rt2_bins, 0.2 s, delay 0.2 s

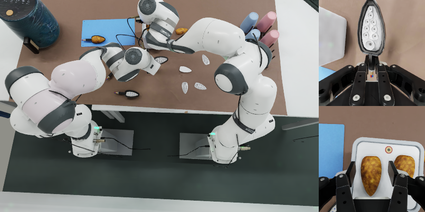R 589 53 159, 46 4 -89, 11 -99 1, 57. L 384 39 73, 39 -15 -91, -92 -19 -36, 15. Camera -142 -28 1145, 24 1 -97, 4 -100 0

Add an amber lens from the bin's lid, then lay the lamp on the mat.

0 128 128 129 128 128 128 89 128 128 128 128 128 128 255
